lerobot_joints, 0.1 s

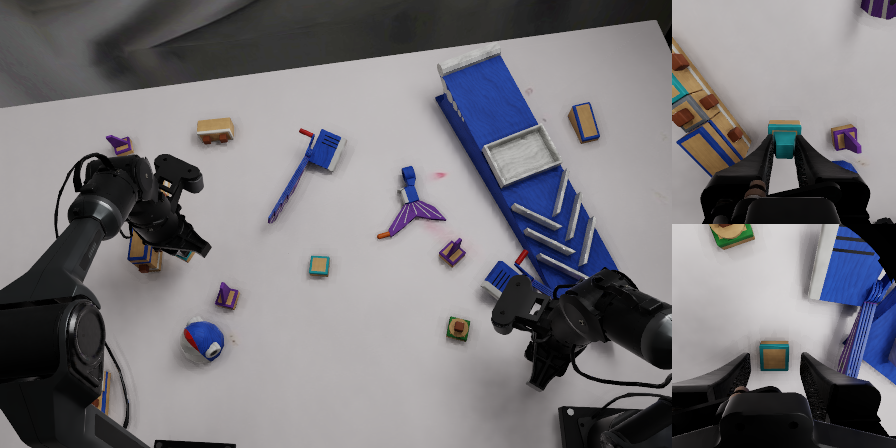R joints 22 73 -22 -1 41 -29, 139 -239 41, 0 1 -100, 79 -61 0, 48. L joints 7 108 -71 1 60 32, 344 303 81, -1 0 -100, -55 -84 0, 19. Camera -4 -1 843, 42 6 -91, -8 -99 -10
{"right_j1.pos": 22.4, "right_j2.pos": 73.0, "right_j3.pos": -22.0, "right_j4.pos": -1.1, "right_j5.pos": 41.4, "right_j6.pos": -28.5, "right_grip.pos": 48, "left_j1.pos": 6.5, "left_j2.pos": 108.2, "left_j3.pos": -71.0, "left_j4.pos": 0.6, "left_j5.pos": 59.8, "left_j6.pos": 32.2, "left_grip.pos": 19}

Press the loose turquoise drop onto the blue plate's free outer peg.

{"right_j1.pos": 22.4, "right_j2.pos": 73.0, "right_j3.pos": -22.0, "right_j4.pos": -1.1, "right_j5.pos": 41.4, "right_j6.pos": -28.5, "right_grip.pos": 48, "left_j1.pos": 10.0, "left_j2.pos": 103.7, "left_j3.pos": -67.2, "left_j4.pos": 0.4, "left_j5.pos": 60.5, "left_j6.pos": 22.3, "left_grip.pos": 0}
